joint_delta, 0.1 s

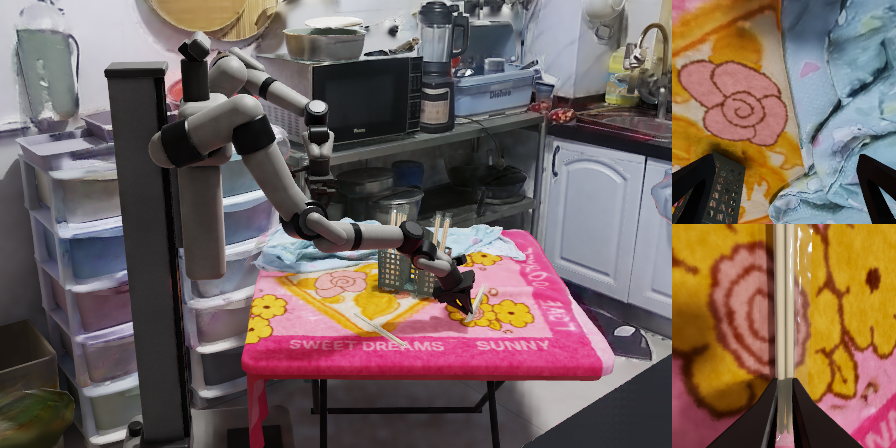R joints -21 -1 -23 -62 -49 38 -36, 615 -110 25, 50 2 -87, 78 -45 44, 9. L joints -46 85 -58 -129 -45 -48 -58, 291 227 200, -1 1 -100, -1 100 1, 89. Camera 37 -1744 871, 14 93 -34, 99 -15 0

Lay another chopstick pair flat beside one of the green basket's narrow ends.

R502498506503501492506517 L500500500500500500500499
